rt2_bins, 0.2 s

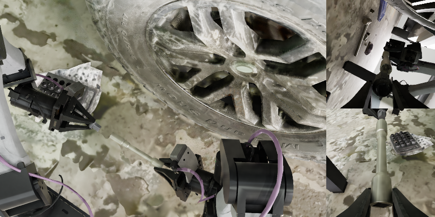R 228 73 233, -11 94 -31, 98 5 -20, 21. L 220 289 249, 24 -94 -25, 44 -13 89, 21. Camera 68 -33 1138, 30 19 -93, 54 -84 0

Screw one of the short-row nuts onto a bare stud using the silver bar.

0 128 128 129 128 127 128 255 128 128 128 128 128 128 255
